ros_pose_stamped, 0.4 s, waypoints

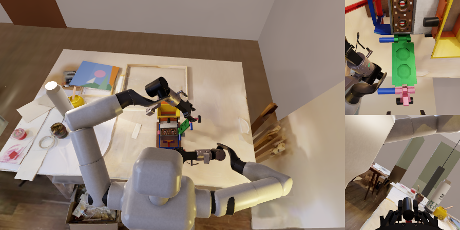R 224 -25 191, -21 95 22, 86 8 51, 19. L 392 -121 324, 7 -64 -77, 100 10 1, 56. Camera -195 -36 1152, 57 1 -82, 6 -100 3
right_pose: {position: {x: 0.2244, y: -0.0251, z: 0.1908}, orientation: {x: -0.245, y: -0.575, z: -0.634, w: 0.456}}
right_gripper: {position: 0.0189}
left_pose: {position: {x: 0.3922, y: -0.1206, z: 0.3243}, orientation: {x: 0.633, y: 0.695, z: -0.226, w: 0.254}}
left_gripper: {position: 0.0558}

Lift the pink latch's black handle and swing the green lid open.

right_pose: {position: {x: 0.2143, y: -0.0265, z: 0.1820}, orientation: {x: -0.249, y: -0.575, z: -0.631, w: 0.457}}
right_gripper: {position: 0.0064}
left_pose: {position: {x: 0.3920, y: -0.1205, z: 0.3243}, orientation: {x: 0.634, y: 0.694, z: -0.226, w: 0.254}}
left_gripper: {position: 0.0563}
